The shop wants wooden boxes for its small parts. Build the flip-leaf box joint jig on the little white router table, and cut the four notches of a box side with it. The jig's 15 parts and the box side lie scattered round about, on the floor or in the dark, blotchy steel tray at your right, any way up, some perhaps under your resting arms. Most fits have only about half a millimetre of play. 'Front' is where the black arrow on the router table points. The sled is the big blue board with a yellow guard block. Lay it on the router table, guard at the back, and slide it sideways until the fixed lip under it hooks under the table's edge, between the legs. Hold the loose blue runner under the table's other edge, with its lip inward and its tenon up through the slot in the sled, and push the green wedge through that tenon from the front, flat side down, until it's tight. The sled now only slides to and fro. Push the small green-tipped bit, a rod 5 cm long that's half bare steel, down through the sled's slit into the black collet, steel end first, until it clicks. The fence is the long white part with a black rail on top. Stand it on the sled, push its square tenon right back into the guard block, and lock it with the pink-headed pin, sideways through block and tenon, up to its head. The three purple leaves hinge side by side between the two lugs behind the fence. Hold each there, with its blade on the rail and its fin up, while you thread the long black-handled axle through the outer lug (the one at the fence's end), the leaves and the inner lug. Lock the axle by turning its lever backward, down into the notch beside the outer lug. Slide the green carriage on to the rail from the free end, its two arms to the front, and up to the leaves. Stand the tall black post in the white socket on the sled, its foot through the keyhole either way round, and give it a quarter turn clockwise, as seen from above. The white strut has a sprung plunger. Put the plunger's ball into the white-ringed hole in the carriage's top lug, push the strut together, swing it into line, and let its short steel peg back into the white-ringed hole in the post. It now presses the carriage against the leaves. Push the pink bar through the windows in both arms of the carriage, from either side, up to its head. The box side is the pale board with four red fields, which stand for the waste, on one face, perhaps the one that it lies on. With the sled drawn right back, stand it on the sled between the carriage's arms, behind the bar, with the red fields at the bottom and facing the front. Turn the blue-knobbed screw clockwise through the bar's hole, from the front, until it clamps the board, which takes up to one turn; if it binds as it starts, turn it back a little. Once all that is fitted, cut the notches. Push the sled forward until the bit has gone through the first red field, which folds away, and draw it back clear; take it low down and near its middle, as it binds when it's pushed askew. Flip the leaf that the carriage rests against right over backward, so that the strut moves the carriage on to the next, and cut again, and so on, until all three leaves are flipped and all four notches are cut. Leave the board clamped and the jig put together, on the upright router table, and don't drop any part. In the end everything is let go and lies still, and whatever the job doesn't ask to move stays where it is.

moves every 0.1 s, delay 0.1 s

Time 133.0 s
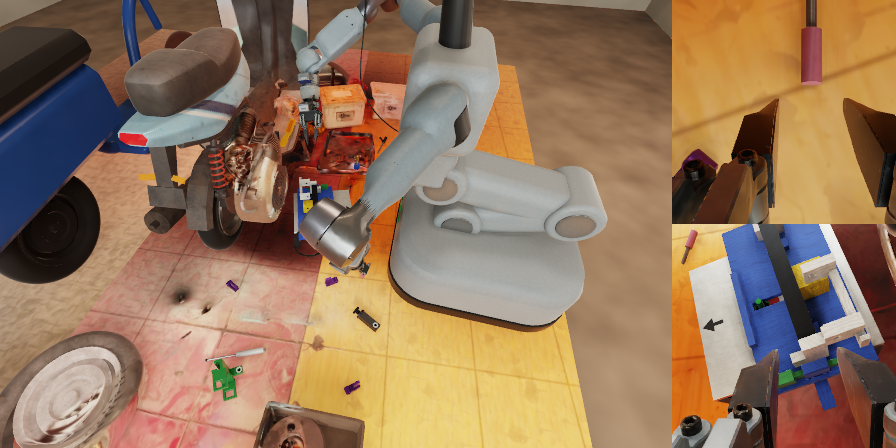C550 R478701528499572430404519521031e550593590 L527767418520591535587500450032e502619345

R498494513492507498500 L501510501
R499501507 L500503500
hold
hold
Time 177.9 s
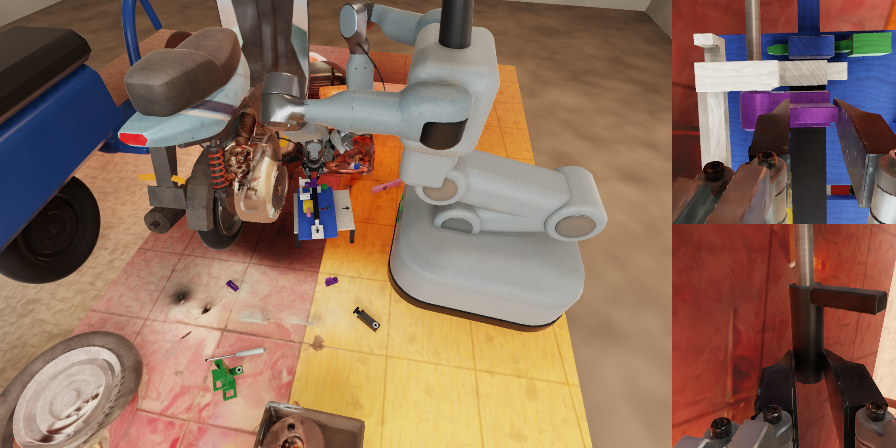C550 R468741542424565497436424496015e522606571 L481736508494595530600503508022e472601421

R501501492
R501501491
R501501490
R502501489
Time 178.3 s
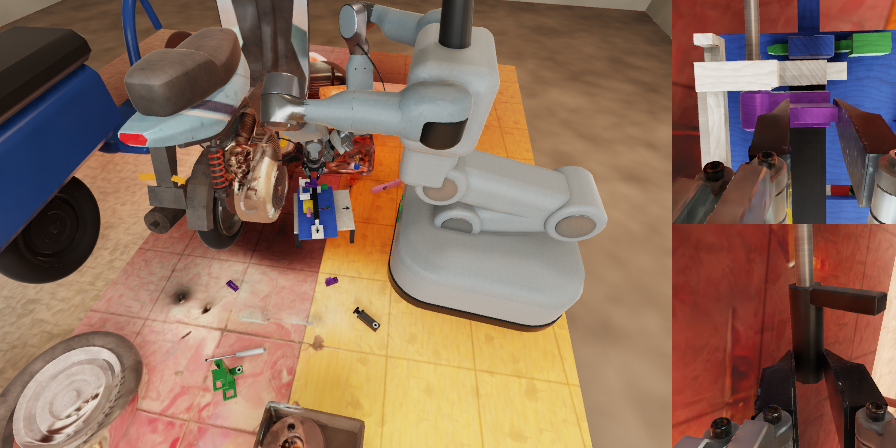C550 R468741542424564498436424496015e522606571 L481736508495595530600503508022e472601421

R500500500500500500490
hold
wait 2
R501501500
R502502502498498499490
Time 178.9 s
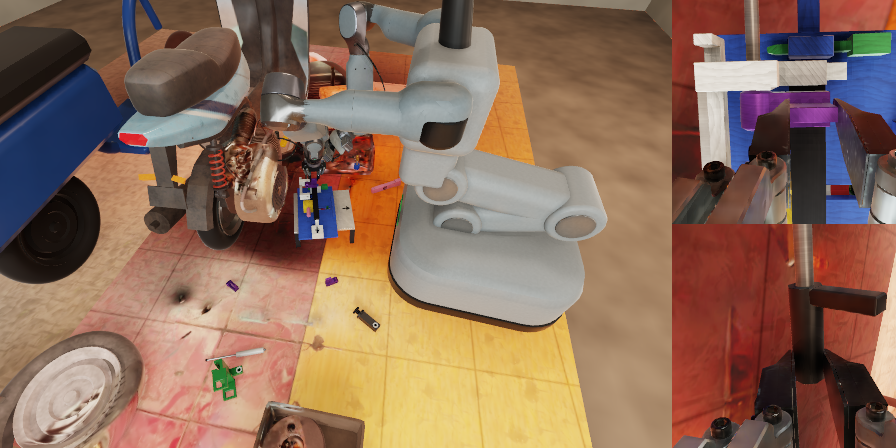C550 R468741542423564499436423495015e522606571 L481736508495595530600503508022e472601421

R502502501
R502501501
hold
hold
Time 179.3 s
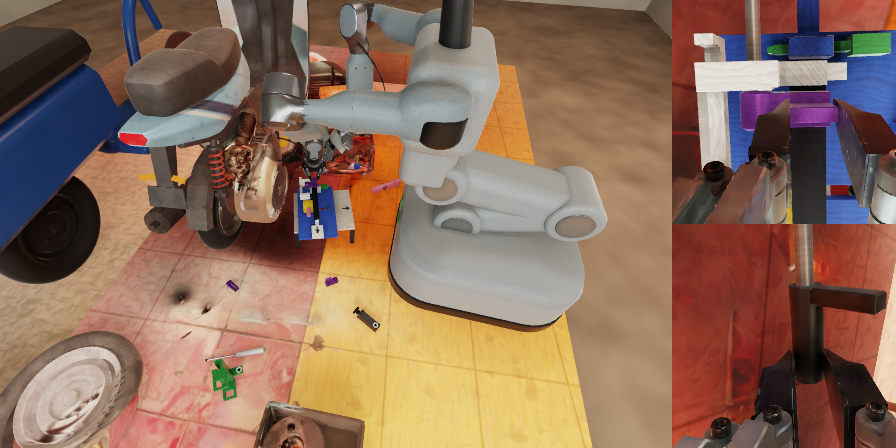C550 R468741542424565496435424496015e523605572 L481736508495595530600503508022e472601421

hold
hold
hold
hold
L500500499500500499490
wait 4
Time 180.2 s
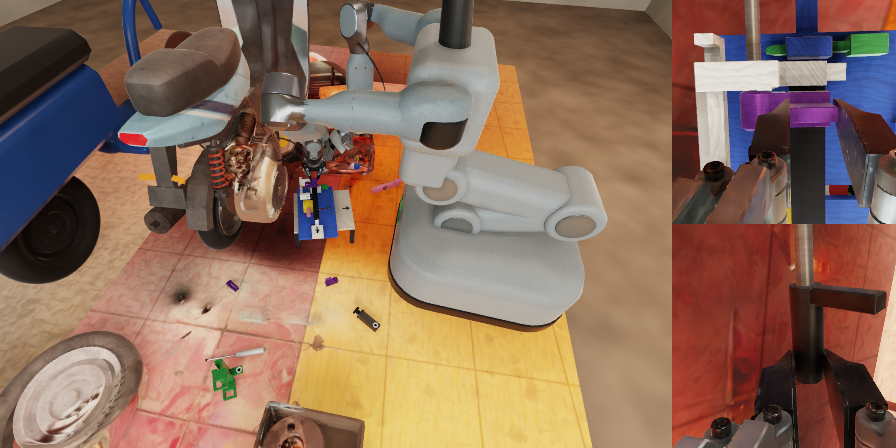C550 R469741542424565496435424496015e523605572 L481735508495595530600502508022e472601421

hold
R500501499
R500500498
R500500496
R500500495
R500500494
R500500494
R500500492
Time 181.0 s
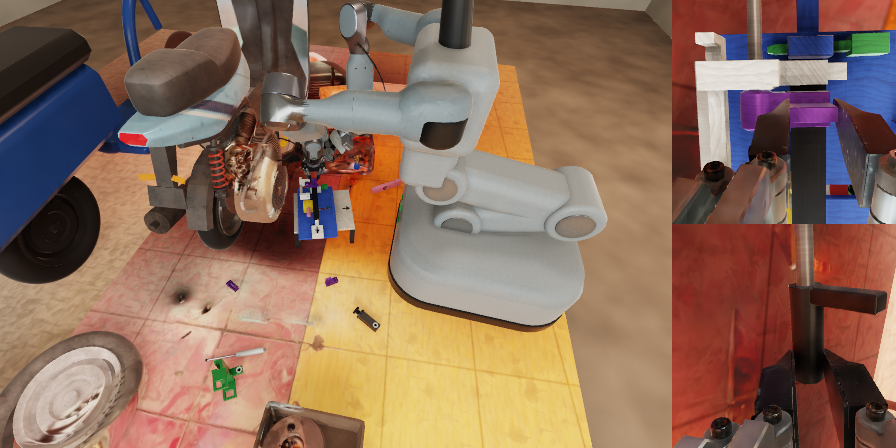C550 R469741542424565497435424496015e522605571 L481735508495595530600502508022e472601420

R500500491
R500500491
R500500490
R500500489
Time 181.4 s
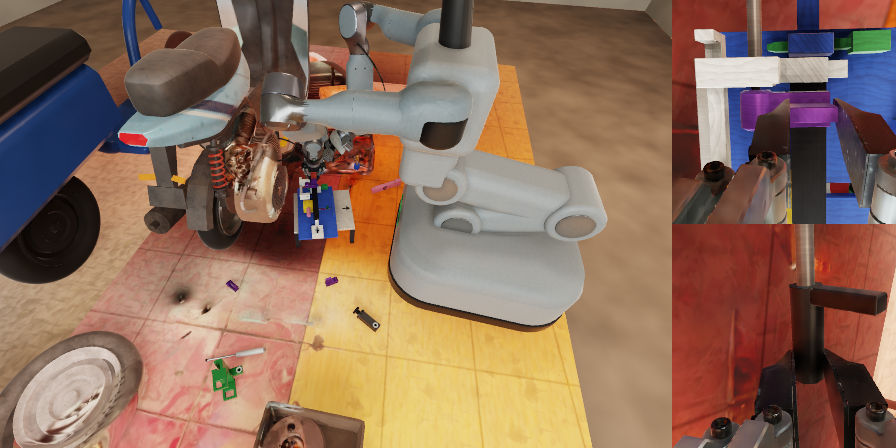C550 R469742542424565498435424495015e522606571 L480736507495595530600502508022e472601420

R500500487
R500500500500500500490
hold
L500500502
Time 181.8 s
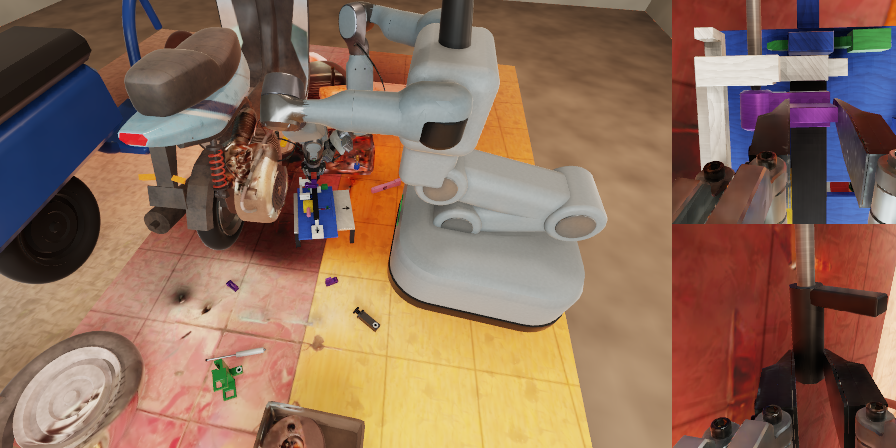C550 R469742542424565498435424495015e522606571 L481736507495595530600502508022e472601420

R499500498
R499500498
R499500500
R498499503499499500490
R499499503
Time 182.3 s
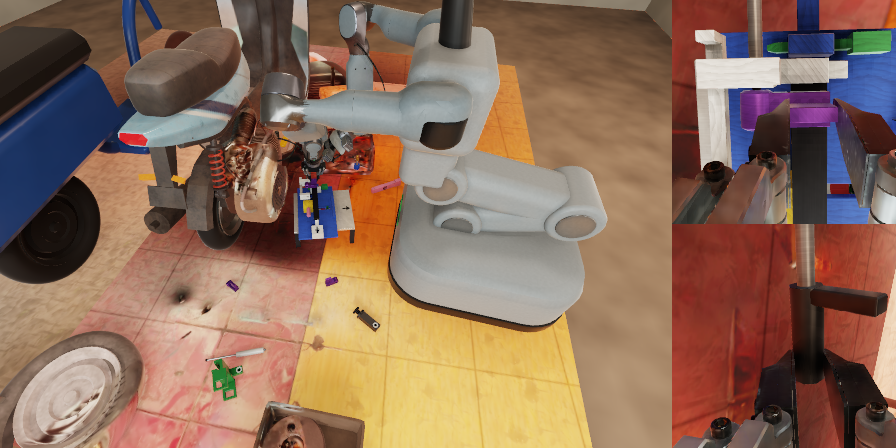C550 R469742542424565497435424495015e522606571 L480736508495595530600502508022e472601420

R499499502
R499499502
R499499502
R499499502
R499499502
R499499501
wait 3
L500500500501501499490
L500500500502501498490
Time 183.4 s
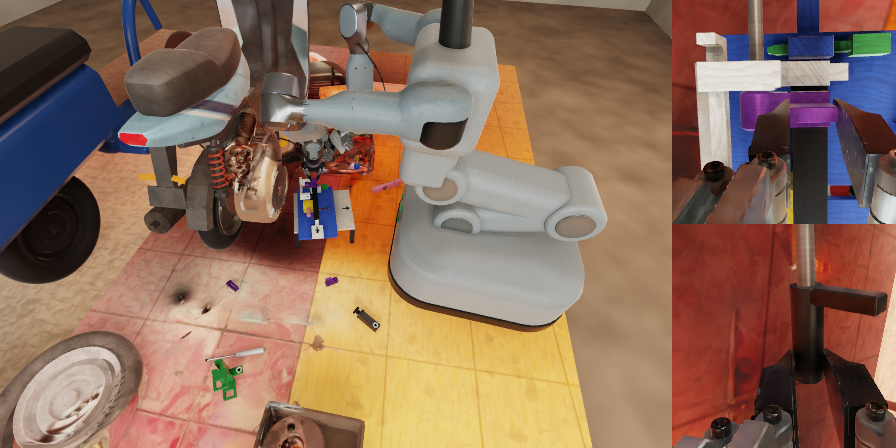C550 R469742542424565497435424495015e522605571 L480736508496595530600502507022e472601420

hold
hold
hold
hold
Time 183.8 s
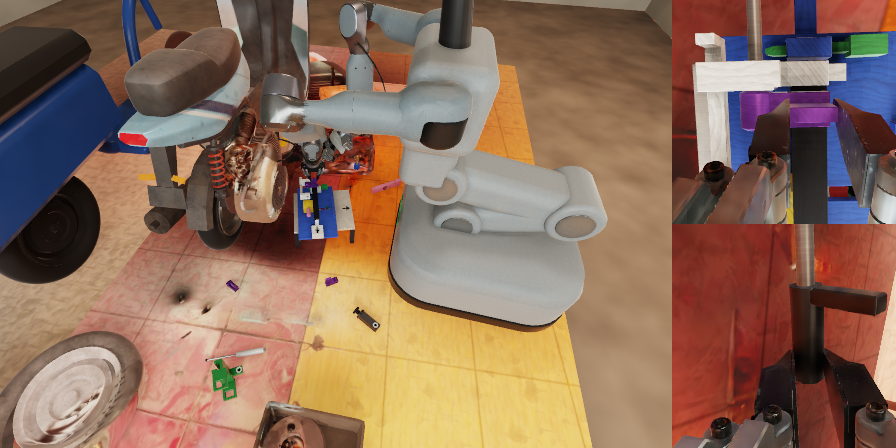C550 R468741542424565497435424495015e522605571 L480736508497595531600501507022e472601419

R499500499
R499500498
R500500496
R500500494
R500500493
R500501492
R500501492
